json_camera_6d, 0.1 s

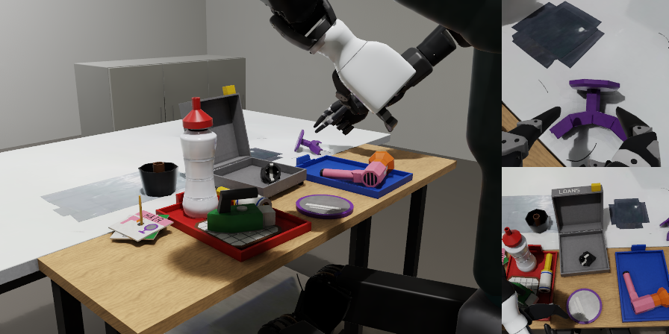R 181 -106 1308, -73 63 26, 5 -33 94, 51, tips 21 61 204, 18 130 202, 3 69 135, -20 76 137, -43 84 138. L 198 -81 776, 27 52 81, 67 50 -55, 59, tips 5 75 186, 9 154 181, 20 97 133, 42 104 129, 65 111 125. Camera 349, 0 -96 -29
{"right": {"position": [0.181, -0.106, 1.308], "rotation": [-0.680, -0.704, -0.204, 0.055, -0.325, 0.944], "gripper": 0.051, "thumb": [0.021, 0.061, 0.204], "index": [0.018, 0.130, 0.202], "middle": [0.003, 0.069, 0.135], "ring": [-0.020, 0.076, 0.137], "little": [-0.043, 0.084, 0.138]}, "left": {"position": [0.198, -0.081, 0.776], "rotation": [0.694, -0.687, 0.215, 0.668, 0.504, -0.548], "gripper": 0.059, "thumb": [0.005, 0.075, 0.186], "index": [0.009, 0.154, 0.181], "middle": [0.020, 0.097, 0.133], "ring": [0.042, 0.104, 0.129], "little": [0.065, 0.111, 0.125]}}

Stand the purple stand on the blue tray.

{"right": {"position": [0.178, -0.104, 1.313], "rotation": [-0.679, -0.709, -0.190, 0.069, -0.319, 0.945], "gripper": 0.058, "thumb": [0.021, 0.062, 0.204], "index": [0.018, 0.130, 0.202], "middle": [0.003, 0.069, 0.135], "ring": [-0.020, 0.076, 0.137], "little": [-0.043, 0.084, 0.138]}, "left": {"position": [0.198, -0.081, 0.776], "rotation": [0.694, -0.687, 0.215, 0.668, 0.504, -0.548], "gripper": 0.062, "thumb": [0.005, 0.076, 0.186], "index": [0.009, 0.154, 0.181], "middle": [0.020, 0.097, 0.133], "ring": [0.042, 0.104, 0.129], "little": [0.065, 0.111, 0.125]}}
